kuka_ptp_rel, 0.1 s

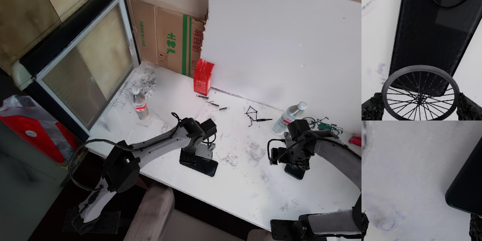R joints 5 92 56 -56 0 13, 250 -378 57, -5 0 -100, -15 -99 1, 92. L joints -54 136 119 -73 0 42, 273 28 56, 0 1 -100, -99 11 0, 67. Camera -1 56 871, 48 1 -88, 4 -100 1

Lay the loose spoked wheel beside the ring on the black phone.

R: PTP_REL {A1 -2.44, A2 0.94, A3 0.85, A4 0.08, A5 0.01, A6 0.06}
R: GRIP(93.1)
L: PTP_REL {A1 -0.47, A2 1.00, A3 1.68, A4 -0.63, A5 0.00, A6 1.14}
L: GRIP(61.0)
